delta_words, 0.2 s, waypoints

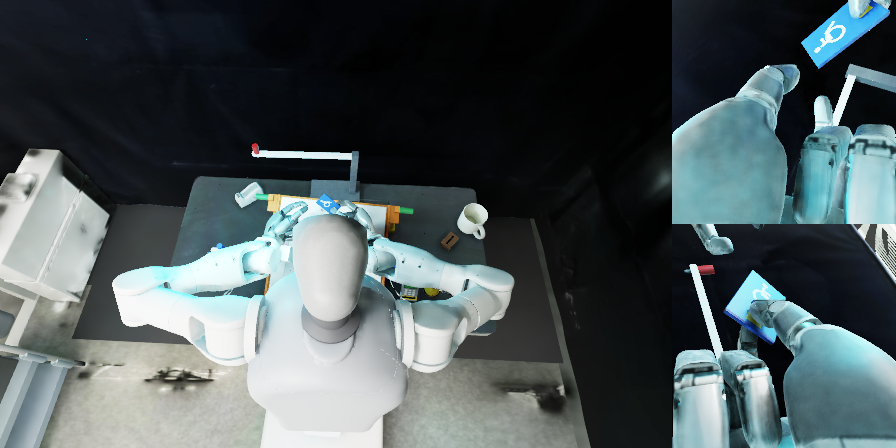R -4 1007 603, -92 -27 29, -11 -53 -84, 1, tips -39 -91 193, -39 -98 192, -24 -78 97, -3 -79 92, 16 -86 81. L -91 995 594, 87 -29 39, -10 69 72, 27, tips -45 80 194, -44 117 194, -24 80 99, -4 81 93, 14 86 82. Camera 1281, 1 88 47, 100 -1 0

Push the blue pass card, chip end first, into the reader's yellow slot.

R left 36 up 14 tipnear 11 ccw 2 tipleft 7 close 1i500500500m500500500 L right 0 tipaway 0 close 1
